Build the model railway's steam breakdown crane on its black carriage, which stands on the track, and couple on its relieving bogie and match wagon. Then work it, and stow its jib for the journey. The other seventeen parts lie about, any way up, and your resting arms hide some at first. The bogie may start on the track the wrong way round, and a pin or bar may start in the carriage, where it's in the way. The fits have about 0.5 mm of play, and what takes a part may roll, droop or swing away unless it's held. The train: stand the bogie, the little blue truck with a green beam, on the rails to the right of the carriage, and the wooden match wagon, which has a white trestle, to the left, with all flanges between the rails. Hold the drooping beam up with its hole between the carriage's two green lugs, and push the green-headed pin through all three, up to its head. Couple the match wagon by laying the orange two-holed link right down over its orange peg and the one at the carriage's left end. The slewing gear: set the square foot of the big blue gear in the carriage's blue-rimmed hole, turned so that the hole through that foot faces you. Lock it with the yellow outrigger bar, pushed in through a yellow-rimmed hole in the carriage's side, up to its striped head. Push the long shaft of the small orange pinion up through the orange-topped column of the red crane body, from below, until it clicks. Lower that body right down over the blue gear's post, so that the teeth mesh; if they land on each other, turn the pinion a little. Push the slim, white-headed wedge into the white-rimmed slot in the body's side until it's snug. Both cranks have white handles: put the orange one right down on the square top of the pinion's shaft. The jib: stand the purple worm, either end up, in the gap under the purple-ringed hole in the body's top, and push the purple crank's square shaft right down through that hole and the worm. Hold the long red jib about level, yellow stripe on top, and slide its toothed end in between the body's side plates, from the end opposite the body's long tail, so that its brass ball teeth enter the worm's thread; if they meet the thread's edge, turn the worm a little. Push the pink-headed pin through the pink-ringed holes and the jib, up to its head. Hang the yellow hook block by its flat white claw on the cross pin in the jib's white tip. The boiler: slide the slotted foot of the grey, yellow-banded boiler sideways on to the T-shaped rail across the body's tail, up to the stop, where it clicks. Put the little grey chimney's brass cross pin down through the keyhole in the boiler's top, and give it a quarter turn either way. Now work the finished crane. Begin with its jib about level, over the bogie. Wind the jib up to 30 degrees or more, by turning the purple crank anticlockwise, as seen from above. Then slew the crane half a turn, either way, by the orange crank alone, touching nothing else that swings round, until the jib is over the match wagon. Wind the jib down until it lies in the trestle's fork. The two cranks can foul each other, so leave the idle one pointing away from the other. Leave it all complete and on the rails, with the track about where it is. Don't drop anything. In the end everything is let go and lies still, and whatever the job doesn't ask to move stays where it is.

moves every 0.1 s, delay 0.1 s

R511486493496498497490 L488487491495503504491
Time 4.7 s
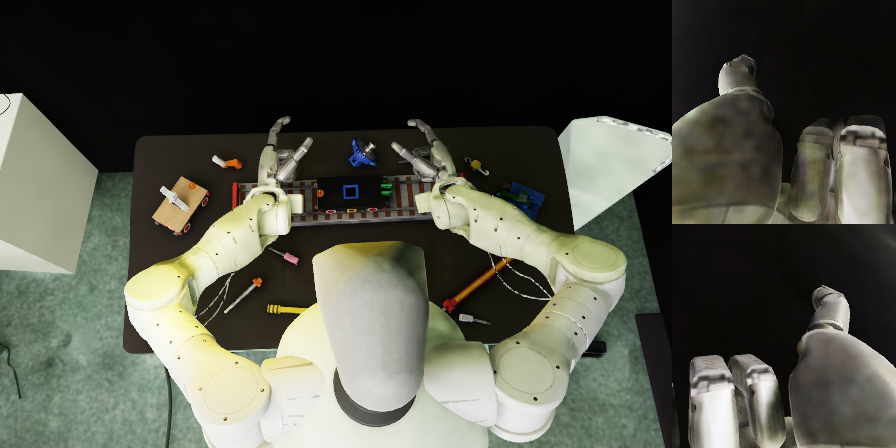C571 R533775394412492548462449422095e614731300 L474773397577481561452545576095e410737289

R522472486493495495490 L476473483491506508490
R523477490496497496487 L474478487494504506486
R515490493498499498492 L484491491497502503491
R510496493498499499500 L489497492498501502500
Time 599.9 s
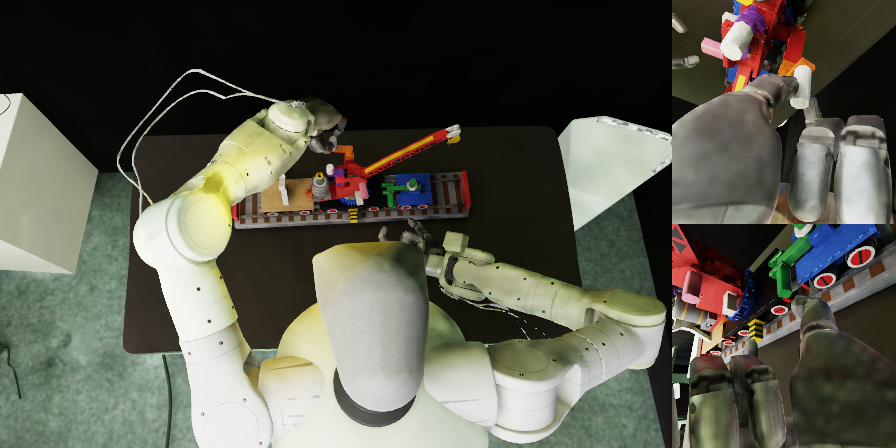C571 R533797348468523592595510530056e627736278 L493766389516599494533501595014e438683307

R503502499
R503502498500499499500
R503502498
R503502499e501503494
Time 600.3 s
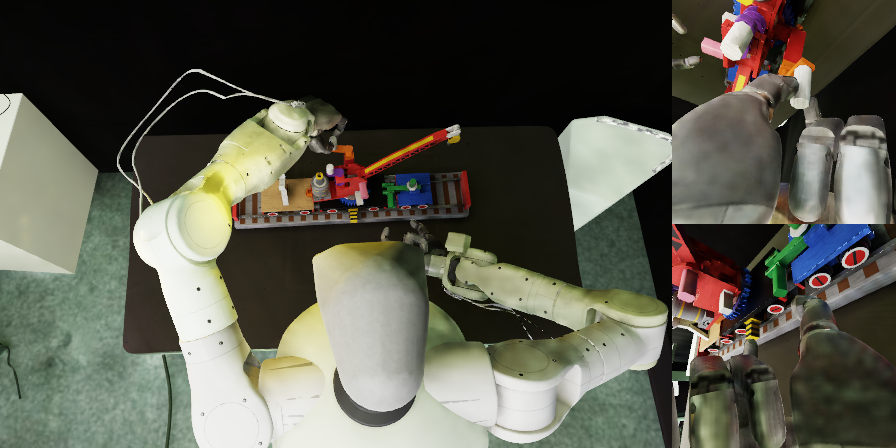C571 R534797348467523592594509531056e627736278 L493766389516599494533501595014e438683307

R503502499e501503494
R502502498
hold
hold
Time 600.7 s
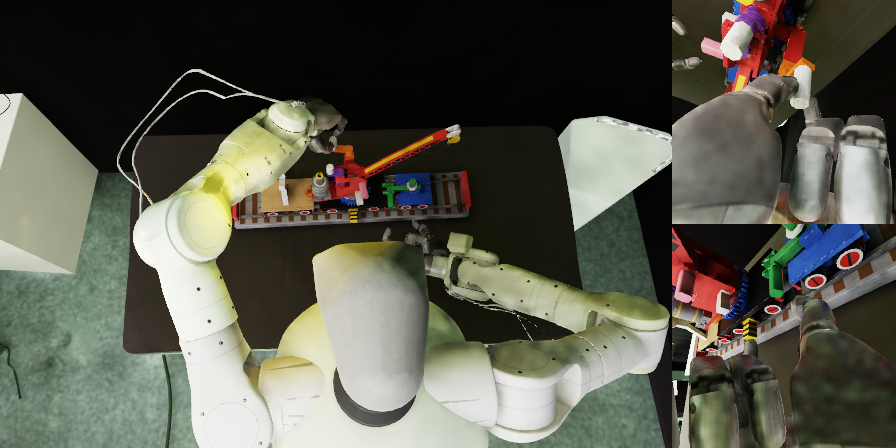C571 R535798347467523592594509531056e628736277 L493766389516599494533501595014e439683307

hold
hold
L503500505
L507500510
L509500511
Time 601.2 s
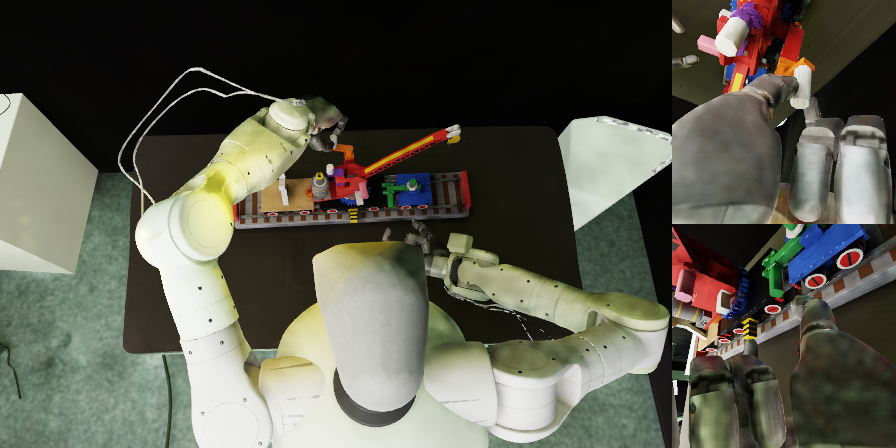C571 R535798347467523592594509531056e628736276 L494766392516599494532501595014e440684308

L505500506
L507501505
L510501507
L512500507
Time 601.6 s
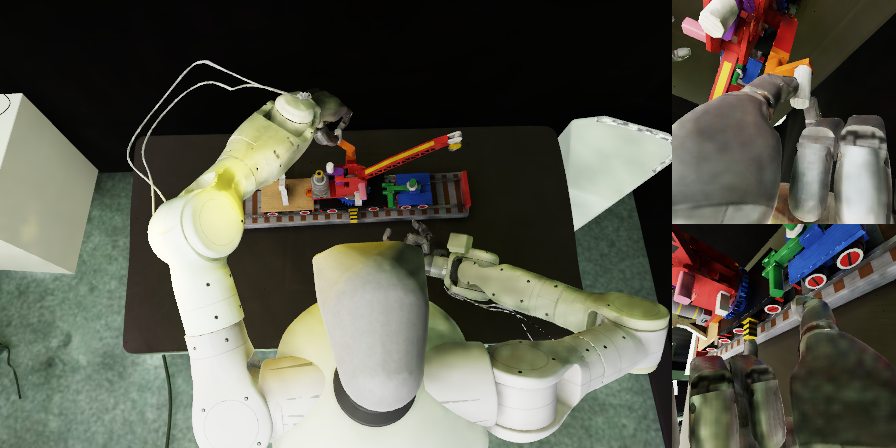C571 R535798347467523592594509531056e628736276 L497766395516599494533501595014e444686310

L508500504
L509500503
L512500503
L514501503
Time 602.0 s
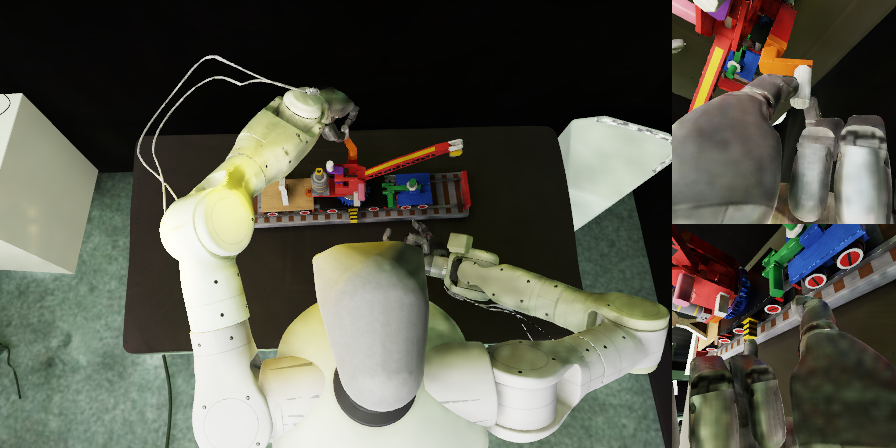C571 R535798347467523592594509531056e628736276 L501766397516598494533501594014e447688311

L510501502
L510500500
L512500499e501506502
L514500498e501507502
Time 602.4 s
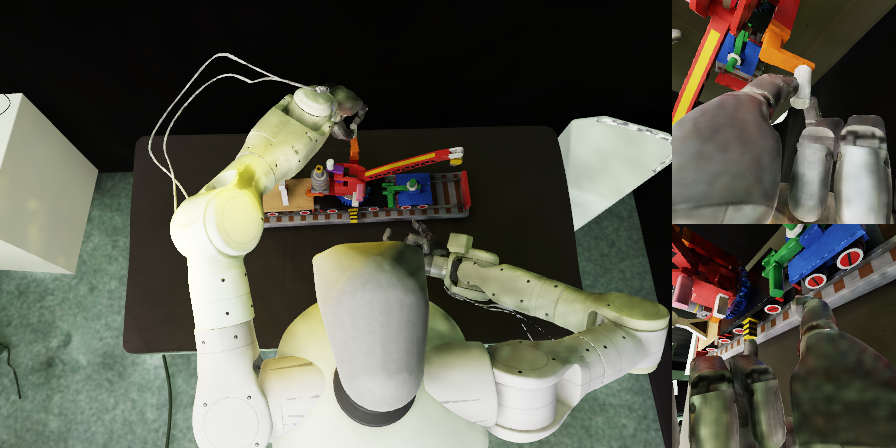C571 R535798347467523592594509531056e628736276 L507766397516598494533501594014e450690312

L509501499
L509501497
L511500495
L513500494
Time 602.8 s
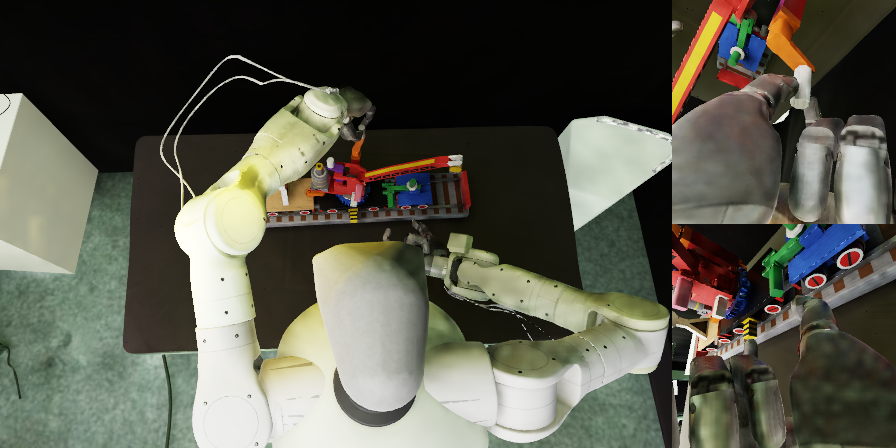C571 R535798347467523592594509531056e628736276 L511766396516598494533501594014e451691312

L509500496
L508500494
L509500491e494501500
L510500490e493502500
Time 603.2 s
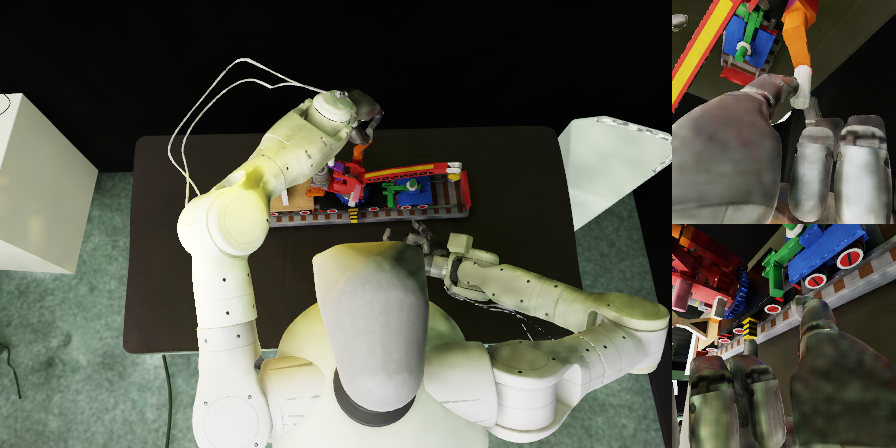C571 R535798347467523592594509531056e628736276 L515766393516598494533501594014e451690312

L505500494
L504500492
L505500488
L505500487
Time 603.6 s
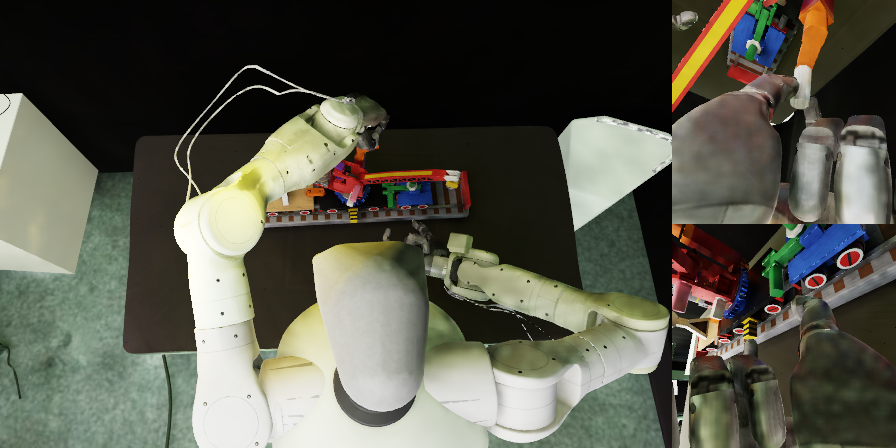C571 R535798347467523592594509531056e628736276 L518766390516599494533501594014e450690312

L503501492
L501501492
L500500488e488500499
L499500486e487500498
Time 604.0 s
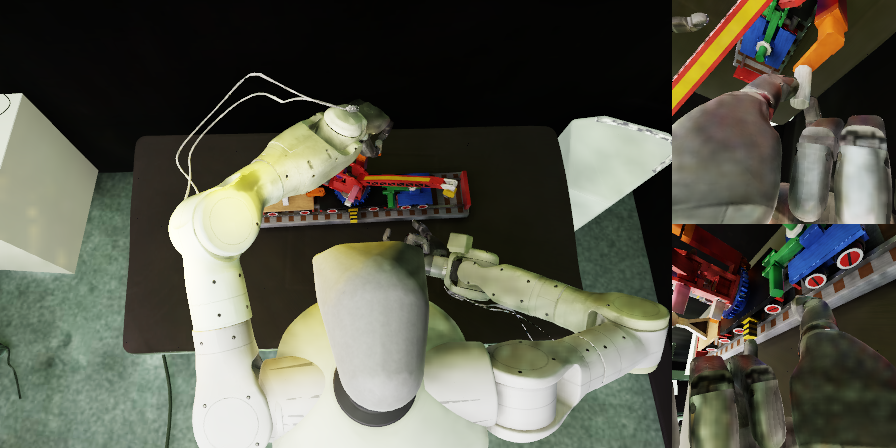C571 R535798347467523592594509531056e628736276 L519766385516598494533500594014e447688311

L496501487
L495501487
L495501489
L492501490
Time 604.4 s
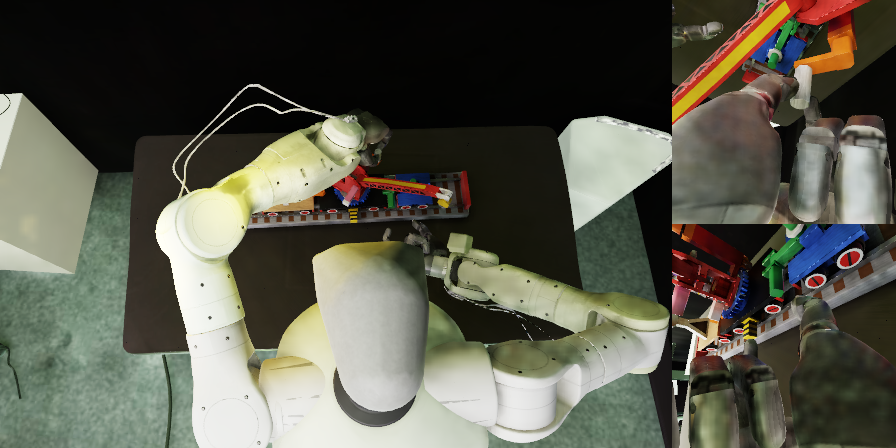C571 R535798347467523592594509531056e628736276 L518766380516598494533500594014e443687310

L490501490
L491501493
L490501495
L487501496
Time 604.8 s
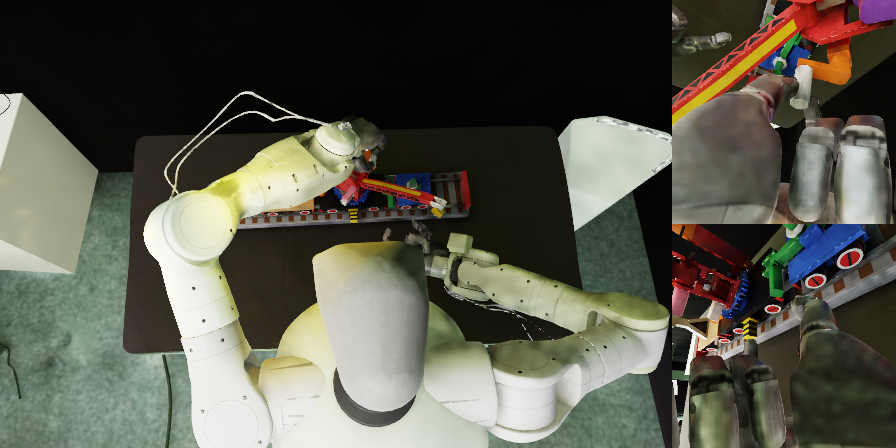C571 R535798347467523592594509531056e628736276 L515766377517598494533500594014e439685308

L490501498
L490501500
L487501502
L487501505
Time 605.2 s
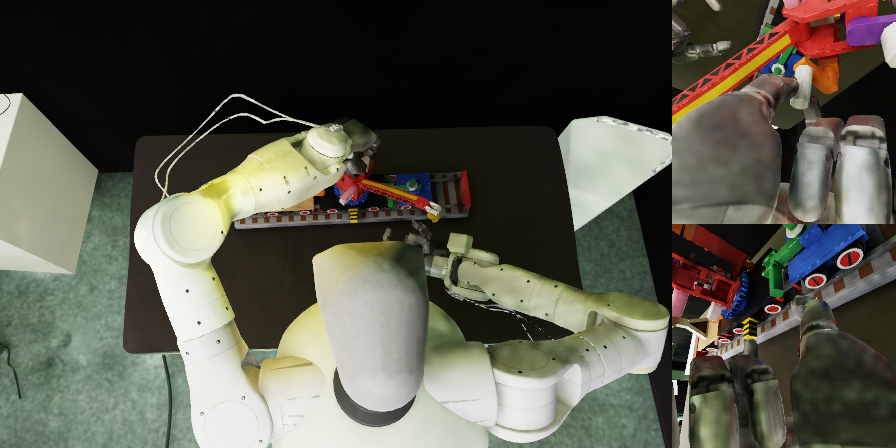C571 R535798347467523592594509531056e628736276 L510766377517598494533500594014e436685307

L489501508
L492501511
L495501512
L500501513
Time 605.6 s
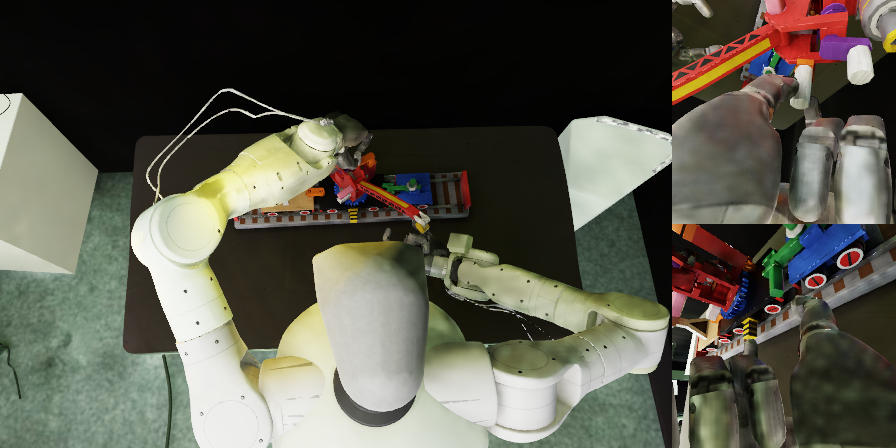C571 R535798347467523592594509531056e628736276 L507766381516598494533501595014e436686307

L503501513
L502501507
L505501506
L509500509
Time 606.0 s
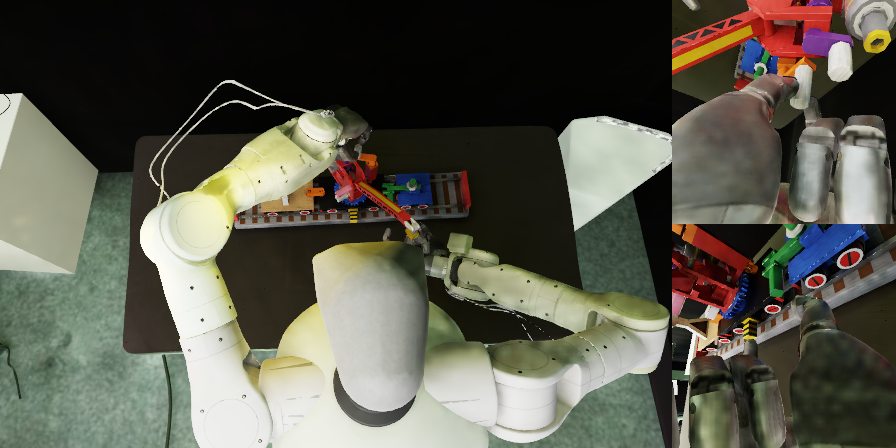C571 R535798347467523592594509531056e628736276 L508766385516598494533501595014e439687309

L508500506
L509500504
L511501504
L511501503
